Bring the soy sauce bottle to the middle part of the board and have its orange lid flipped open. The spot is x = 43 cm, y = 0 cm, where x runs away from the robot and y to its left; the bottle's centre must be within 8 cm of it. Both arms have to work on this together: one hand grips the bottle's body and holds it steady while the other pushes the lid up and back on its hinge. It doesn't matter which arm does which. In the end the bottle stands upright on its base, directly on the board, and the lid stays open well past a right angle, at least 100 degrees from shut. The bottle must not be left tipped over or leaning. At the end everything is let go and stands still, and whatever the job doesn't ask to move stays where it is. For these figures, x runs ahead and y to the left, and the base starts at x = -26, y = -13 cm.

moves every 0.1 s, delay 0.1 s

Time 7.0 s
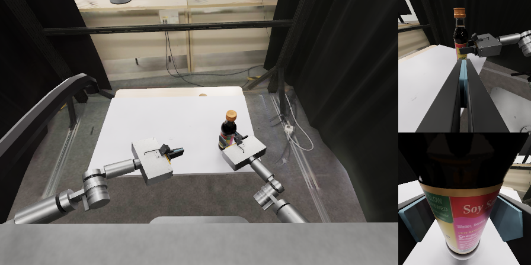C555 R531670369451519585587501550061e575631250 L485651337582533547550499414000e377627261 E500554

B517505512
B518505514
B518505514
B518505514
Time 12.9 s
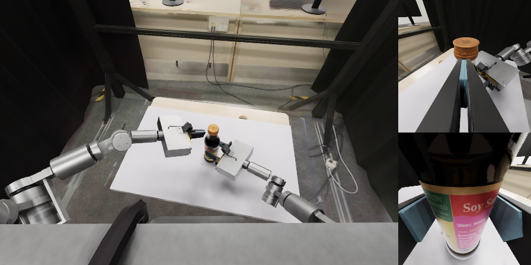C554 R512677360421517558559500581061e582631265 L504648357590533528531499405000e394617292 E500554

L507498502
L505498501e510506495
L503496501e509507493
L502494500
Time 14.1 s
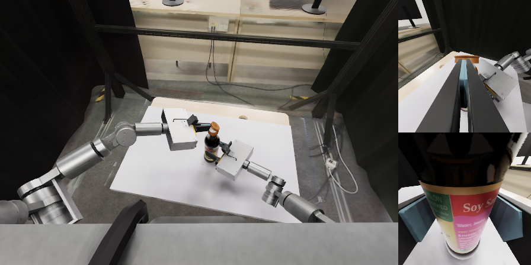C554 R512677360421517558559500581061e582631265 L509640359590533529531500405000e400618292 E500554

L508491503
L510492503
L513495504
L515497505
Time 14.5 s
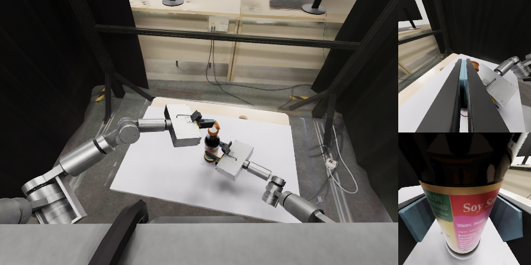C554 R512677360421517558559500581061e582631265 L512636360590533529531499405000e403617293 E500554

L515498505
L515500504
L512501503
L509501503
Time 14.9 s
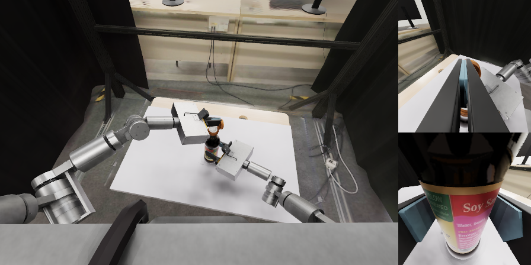C554 R512677360421517558559500581061e582631265 L518636362590533529531499405000e409615295 E500554

L505501502
hold
hold
hold
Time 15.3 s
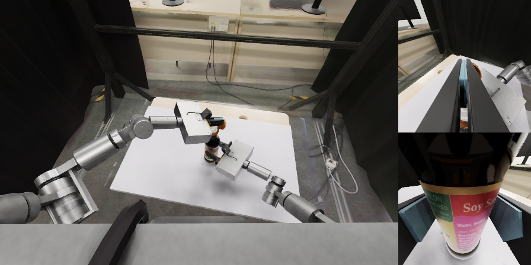C554 R512677360421517558559500581061e582631265 L520637362590533529531499405000e411614296 E500554

hold
L496498499
L491496497
R500501500500500500522 L482497494
R500501500500500500522 L474499492501500499500
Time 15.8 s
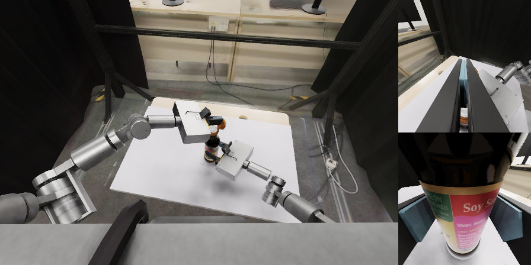C554 R512678360421517558559500581065e583631265 L518634361590533529530500405000e408615295 E500554

R507500495500500500513 L465503489502500496520
R514499490 L459506487502500494520
R525499482 L460510488501499494540
R533500476 L463512489501499494529
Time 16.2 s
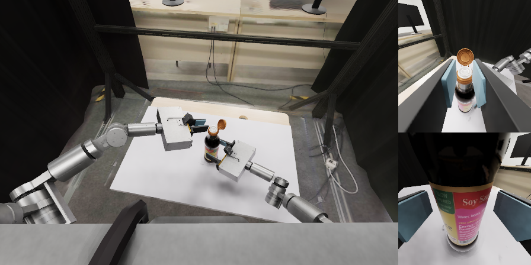C554 R515676358420517558559499581081e586633261 L503635356592526529530500405027e394620289 E500554

R536500474 L470511491501500495540
R535497474 L477508494501500497533
R527497480 L485505496500500499520
R519499486 L491504497
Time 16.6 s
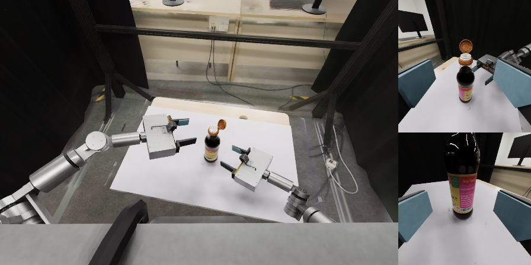C554 R529675348421517559559499580081e597636249 L492639353593520530530500405080e385623282 E500554

R509500494 L496502499
R503501498e507499500
Re505499501
hold
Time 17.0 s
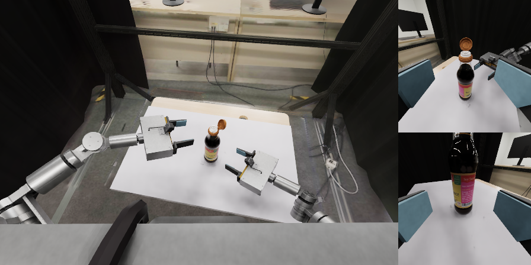C554 R532674345421517558559499581081e601636246 L490639353593520530530499405082e384623281 E500554

hold
hold
hold
hold
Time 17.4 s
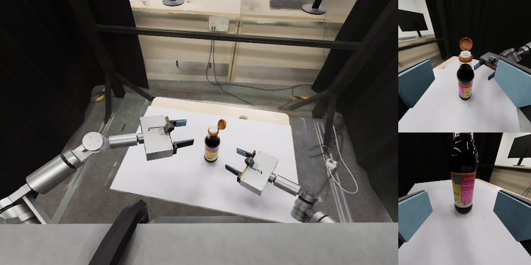C554 R532675345421517558559499581081e601636246 L490639353593520530530499405082e384623281 E500554

hold
hold
hold
hold
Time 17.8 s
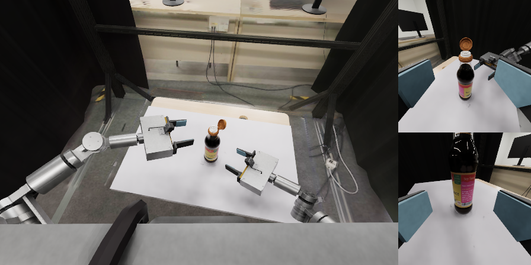C554 R532675345421517558559499581081e601636246 L490639353593520530530499405082e384623281 E500554

hold
hold
hold
hold
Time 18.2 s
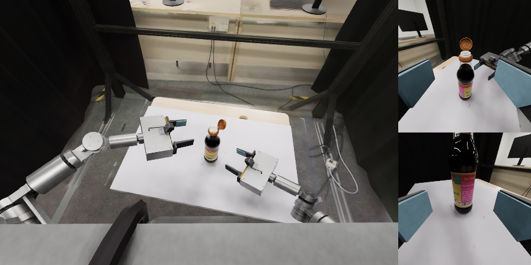C554 R532675345421517558559499581081e601636246 L490639353593520530530499405082e384623281 E500554

hold
hold
hold
hold
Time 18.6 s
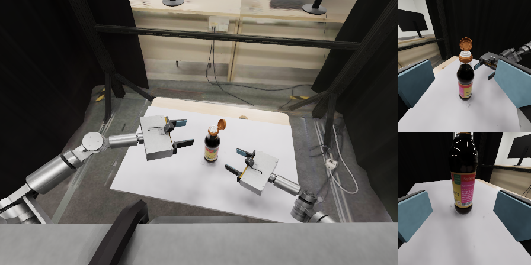C554 R532675345421517558559499581081e601636246 L490639353593520530530499405082e384623281 E500554

done
